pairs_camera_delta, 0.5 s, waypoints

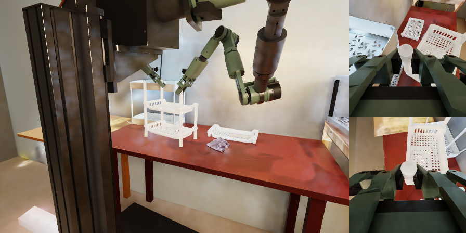R 28 -128 1033, -51 69 51, 55 -19 81, 16. L -77 -203 1297, 70 70 9, -12 24 -96, 16. Camera 429, 1 -97 -24

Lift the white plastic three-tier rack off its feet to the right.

R: position x=-14 y=-5 z=+10 rotation rx=-0.2 ry=-0.1 rz=+0.1 grip=-16 | L: position x=-15 y=-5 z=+11 rotation rx=+0.3 ry=+0.0 rz=+0.2 grip=-16
